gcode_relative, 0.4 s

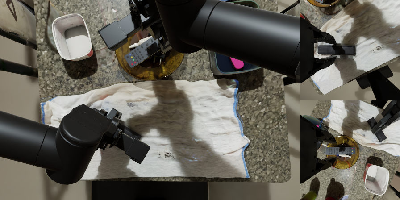R 488 -12 118, -6 -2 -100, 84 54 -6, 61. L 241 115 20, -3 1 -100, -87 50 3, 54. Camera 287 -3 857, 4 0 -100, 1 -100 0

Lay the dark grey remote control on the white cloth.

T1 G91 G1 X-2.3 Y-0.3 Z-29.9 A0.1 B0.4 C0.4 S61.6
T2 G91 G1 X1.8 Y2.4 Z32.4 A0.0 B-0.1 C0.4 S55.1
